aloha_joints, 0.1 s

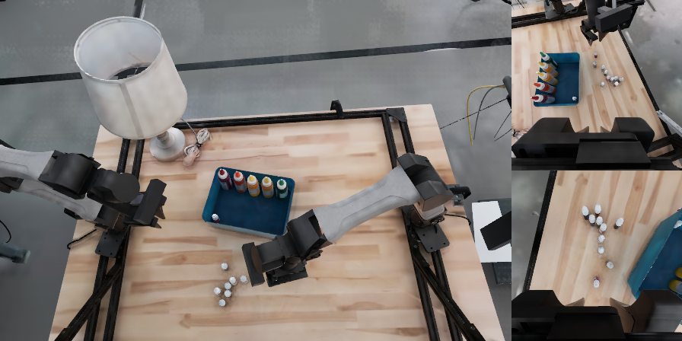R joints 2 114 95 -53 2 4, -143 -75 103, -8 29 -95, 96 28 1, 50. L joints -1 56 63 -62 1 0, -57 252 222, -16 -55 -82, -96 26 1, 22. Camera -315 -61 1001, 45 8 -89, 0 -100 -9
[-0.024, 0.986, 1.100, -1.075, 0.013, 0.001, 0.30, 0.041, 1.994, 1.653, -0.929, 0.032, 0.077, 0.68]

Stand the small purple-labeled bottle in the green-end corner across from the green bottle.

[-0.024, 0.986, 1.100, -1.075, 0.013, 0.001, 0.30, 0.043, 1.998, 1.619, -0.928, 0.031, 0.089, 0.68]
